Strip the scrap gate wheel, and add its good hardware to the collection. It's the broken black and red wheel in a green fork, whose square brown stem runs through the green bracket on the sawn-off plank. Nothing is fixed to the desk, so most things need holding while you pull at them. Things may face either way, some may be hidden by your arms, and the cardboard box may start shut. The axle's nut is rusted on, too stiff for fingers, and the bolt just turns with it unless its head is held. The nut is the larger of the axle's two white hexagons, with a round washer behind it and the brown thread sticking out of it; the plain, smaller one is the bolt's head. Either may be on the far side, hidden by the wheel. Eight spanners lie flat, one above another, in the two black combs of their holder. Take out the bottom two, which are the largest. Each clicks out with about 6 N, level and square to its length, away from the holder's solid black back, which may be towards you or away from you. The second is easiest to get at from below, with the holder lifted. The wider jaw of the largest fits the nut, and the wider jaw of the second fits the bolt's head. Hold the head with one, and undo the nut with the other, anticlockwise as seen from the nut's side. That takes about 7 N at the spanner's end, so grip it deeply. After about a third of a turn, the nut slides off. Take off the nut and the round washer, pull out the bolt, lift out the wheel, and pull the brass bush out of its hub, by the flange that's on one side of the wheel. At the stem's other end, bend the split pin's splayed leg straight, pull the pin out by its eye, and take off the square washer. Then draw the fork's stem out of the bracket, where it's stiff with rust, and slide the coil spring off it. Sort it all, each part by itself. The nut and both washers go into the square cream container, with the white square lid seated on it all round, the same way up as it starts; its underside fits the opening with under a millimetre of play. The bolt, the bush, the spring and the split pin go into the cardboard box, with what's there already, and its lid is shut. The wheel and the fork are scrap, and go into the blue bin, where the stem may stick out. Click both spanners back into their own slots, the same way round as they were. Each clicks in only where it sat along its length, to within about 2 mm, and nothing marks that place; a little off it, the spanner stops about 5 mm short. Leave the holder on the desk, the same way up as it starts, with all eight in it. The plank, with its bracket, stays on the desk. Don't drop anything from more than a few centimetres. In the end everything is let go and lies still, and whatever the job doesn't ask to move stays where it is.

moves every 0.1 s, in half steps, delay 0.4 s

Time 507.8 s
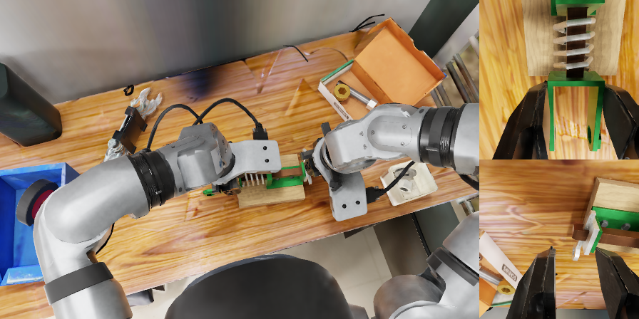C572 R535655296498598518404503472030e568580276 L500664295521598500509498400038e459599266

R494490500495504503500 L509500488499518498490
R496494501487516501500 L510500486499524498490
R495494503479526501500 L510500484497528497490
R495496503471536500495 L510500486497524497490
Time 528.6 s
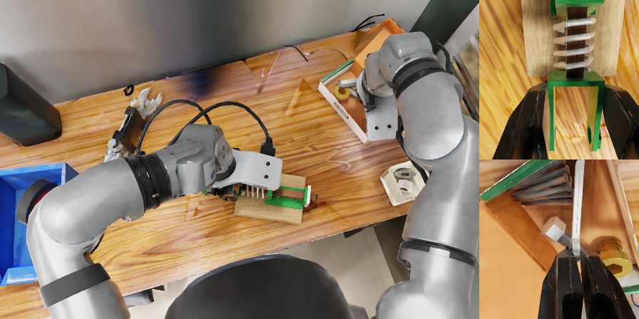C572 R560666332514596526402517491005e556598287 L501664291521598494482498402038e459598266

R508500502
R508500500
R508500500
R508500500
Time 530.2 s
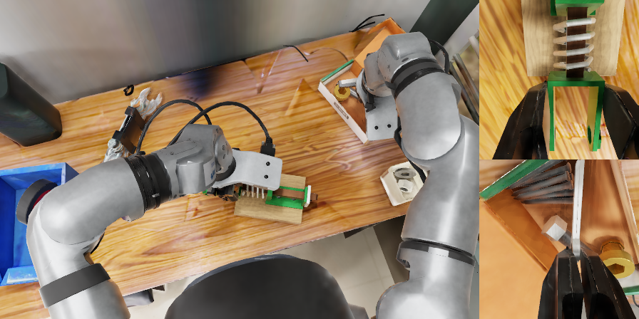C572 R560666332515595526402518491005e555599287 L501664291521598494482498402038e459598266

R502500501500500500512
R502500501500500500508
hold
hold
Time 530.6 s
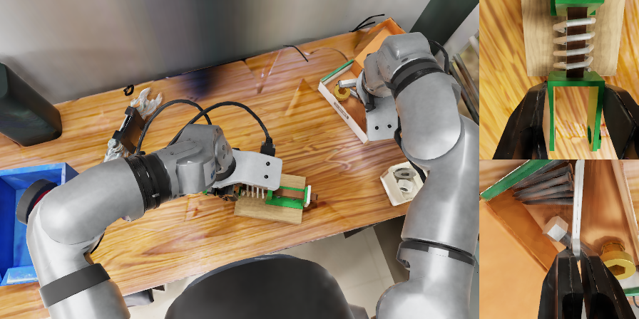C572 R560666332515595526402518491007e555599287 L501664291521598494482498402038e459598266

hold
hold
hold
hold
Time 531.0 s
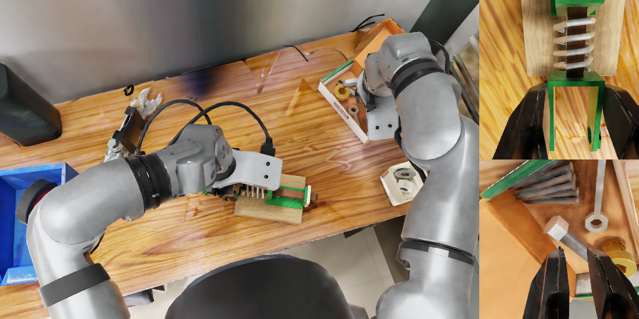C572 R561666332515595526402518491017e556598287 L501664291521598494482498402038e459598266

hold
R494464490
R489426480
R478428467496510507500
R467454460493518512500
R466482458489526518506
R466488464490530520506
R466496472493526519500
R467496477495528519500
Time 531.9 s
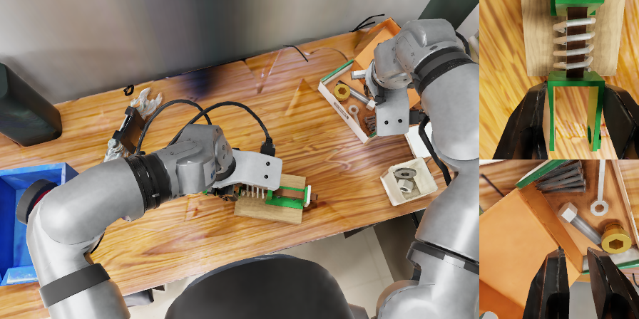C572 R561656329518595526402520495017e560591284 L501664291521598494482498402038e459598266

R467496475495530519500
R471496476495528519500
R472496474493528519507
R470494473493530519507
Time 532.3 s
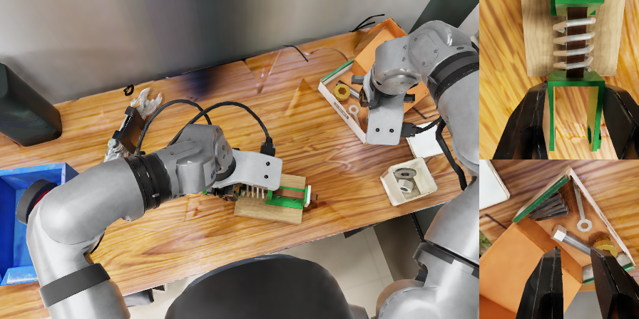C572 R558654323515597518401513511023e564589282 L501664291521598494482498402038e459598266

R471494476493528517505
R471494476493528519505
R470496473493530519500
R471494476495528517500
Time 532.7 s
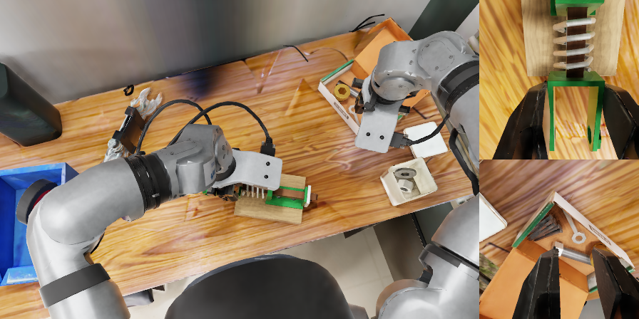C572 R556654318510599512404506528027e567588280 L501664291521598494482498402038e459598266

R470494473493528517500
R470494471493530519500
R472496474493528517500
R472496472493528519507
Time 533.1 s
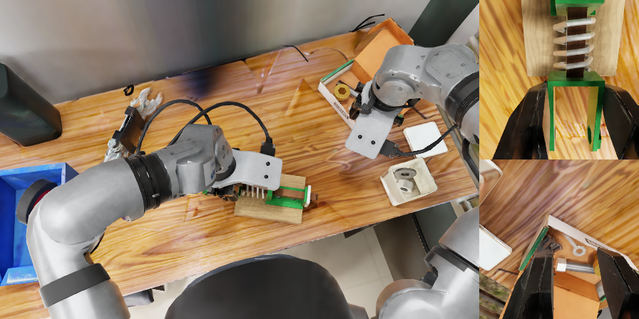C572 R553654314504600507410500544033e570587278 L501664291521598494482498402038e459598266

R470494471491530518507
R474494474493528517500
R470494473493528517500
R470494471491530518500
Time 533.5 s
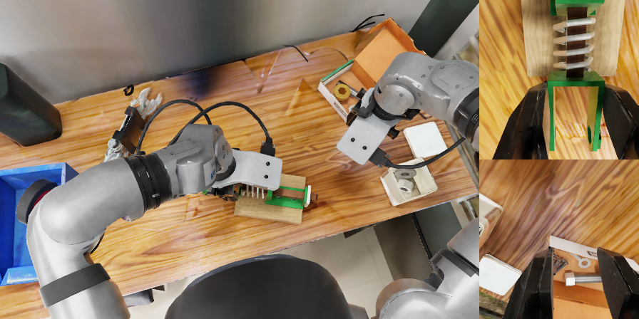C572 R550654310497600503419496559035e573586275 L501664291521598494482498402038e459598266

R472494474493526517500
R472494472493526517507
R473494470493530519507
R474494472491528516500
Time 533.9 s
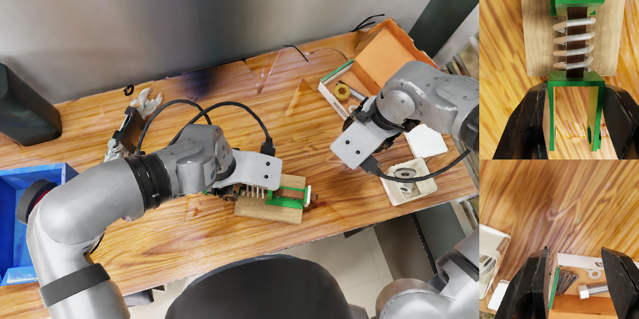C572 R548654305490600500432493573040e575586272 L501664291521598494482498402038e459598266

R472494472491528516500
R471494469491528518500
R474494472491526516500
R473494470491526516500
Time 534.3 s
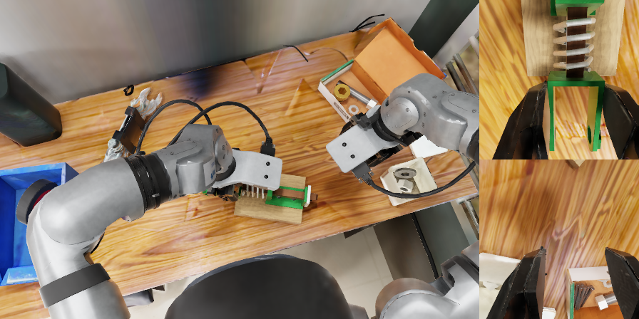C572 R545653301482598498446492584046e578585269 L501664291521598494482498402038e459598266

R473494470491528516500
R475494470491526516500
R476496473492524514500
R478496473494522513500
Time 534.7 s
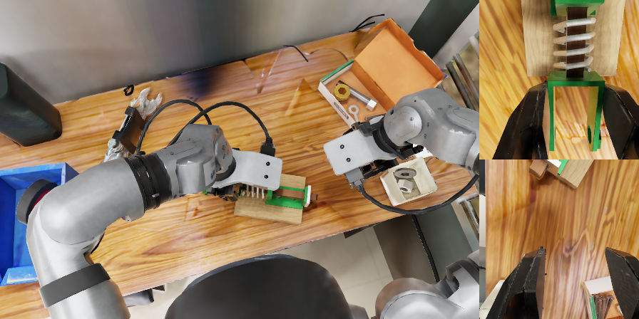C572 R543653297474597498462492592046e580585266 L501664291521598494482498402038e459598266

R478496473494522513500
R478496475493518512500
R479496478493516511500
R481494478493514511500
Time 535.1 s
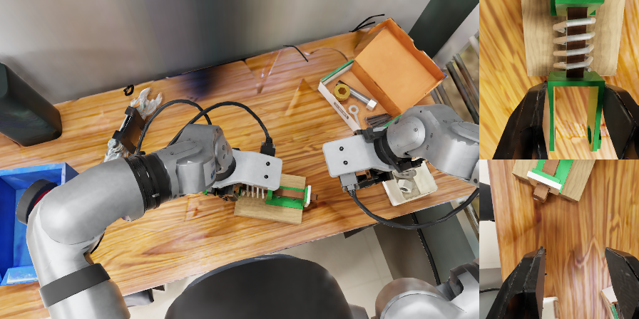C572 R541653294467594499479493597046e582585263 L501664291521598494482498402038e459598266

R483494479495514509500
R484496481495512509500
R484496481495510509500
R484496481496510507500
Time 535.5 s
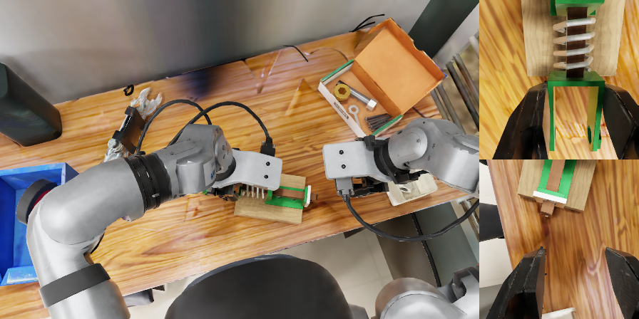C572 R539653291462593501491495599046e583586260 L501664291521598494482498402038e459598266

R486496484496506507500
R486498484494506507500
R488496484496508507500
R486496482496508507500
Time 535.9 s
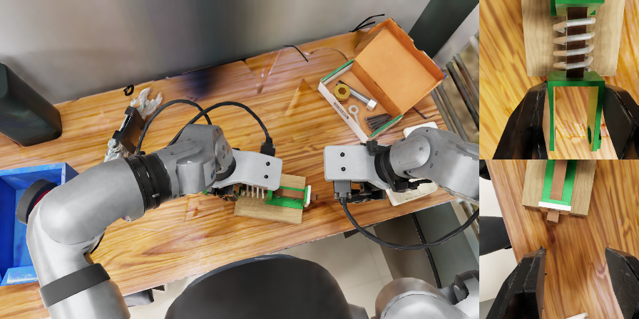C572 R537652289459591503500496600046e584586258 L501664291521598494482498402038e459598266

R487498480494510507500
R485498479494508507500
R487498480494510507500
R487498480494510507500
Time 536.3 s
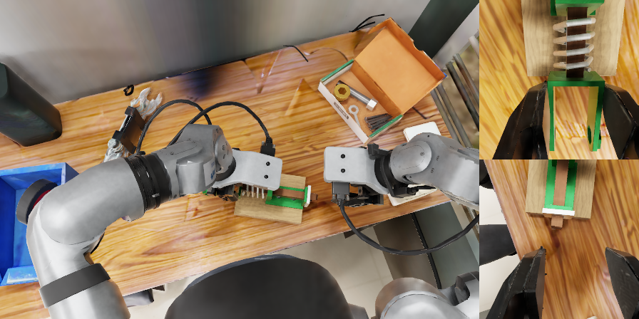C572 R537652288456590505506498600046e585586257 L501664291521598494482498402038e459598266

R486498482494508507500
R488498484495504505500
R491498487
R493498488
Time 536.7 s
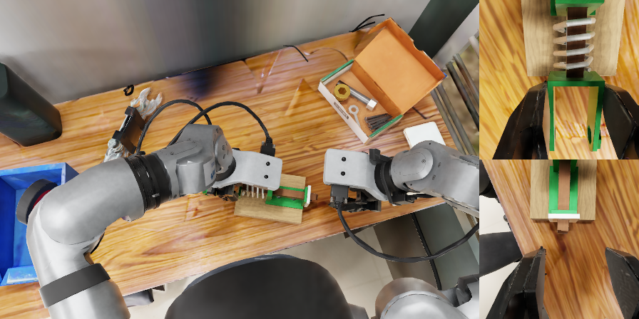C572 R536652287454589506512499599046e585586256 L501664291521598494482498402038e459598266

R492498490
R492498490
R492498490
R492498490
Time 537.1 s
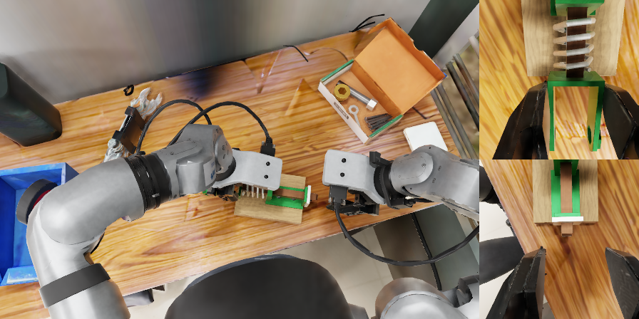C572 R535652286453588507516501599046e585586255 L501664291521598494482498402038e459598266

R492498490
R492498490
R494498492
R495498497
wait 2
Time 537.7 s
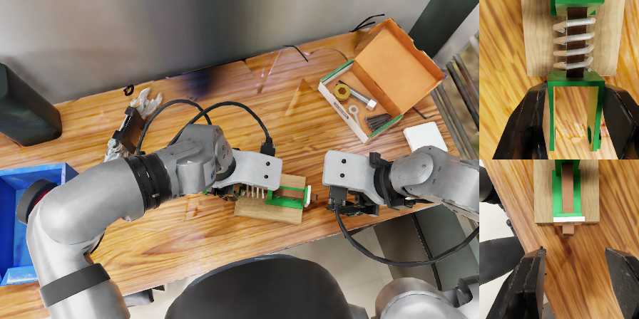C572 R535652285453588506516501599046e585586255 L501664291521598494482498402038e459598266

hold
hold
R496508501
R491516504501498502500
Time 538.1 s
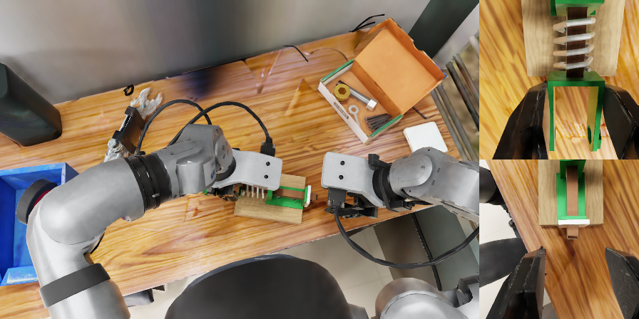C572 R534652285452588505515502599046e585586255 L501664291521598494482498402038e459598266

R487522503
R488522505
R490520506
R492518506
R493516504
R495514505
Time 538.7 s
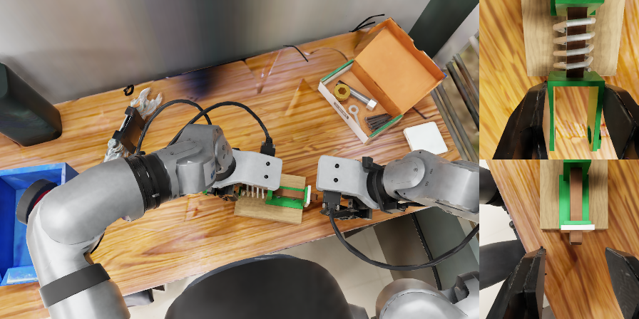C572 R533654284452587505514502599046e584586258 L501664291521598494482498402038e459598266

R495512503
R497510503501500502500
R497508503
R497508503
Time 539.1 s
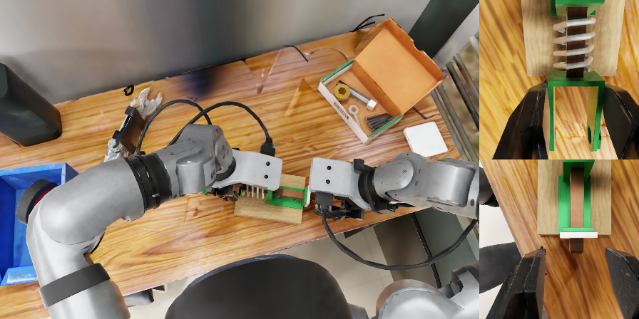C572 R531657285452587505513502599046e583586262 L501664291521598494482498402038e459598266

R495510503
R495512503
R495512503
R497510503
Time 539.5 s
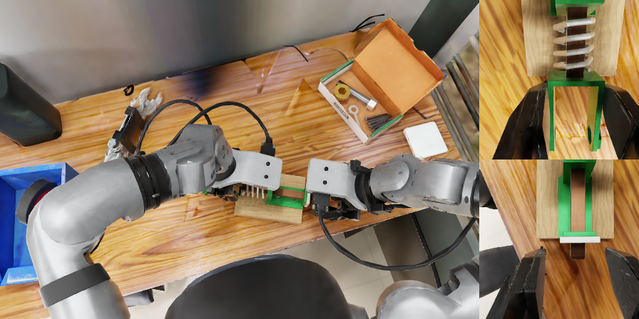C572 R530659285450587505514502599046e582587264 L501664291521598494482498402038e459598266

R497510503
R497510503
R495510503
R495510503
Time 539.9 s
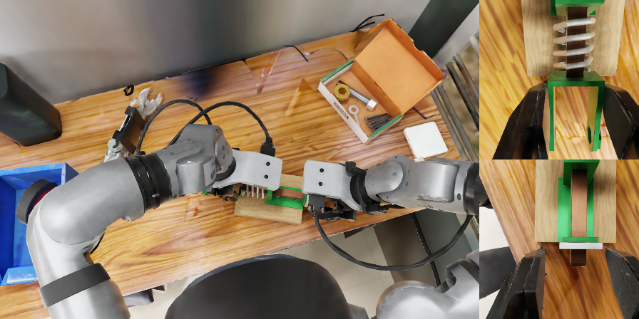C572 R529661285451587505513502599046e581588266 L501664291521598494482498402038e459598266

R498506501
hold
hold
hold
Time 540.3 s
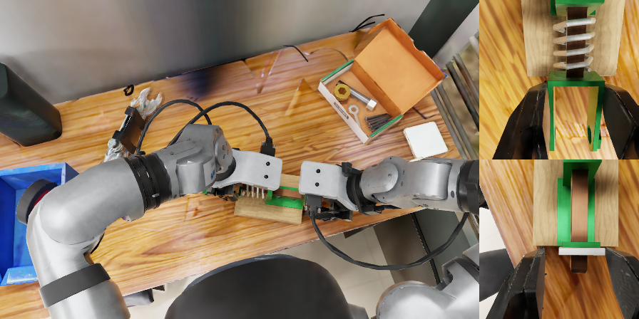C572 R528662285451587505513502599046e580588268 L501664291521598494482498402038e459598266

hold
hold
R501500502500500500494
R501500502500500500494
R499500502502500501488
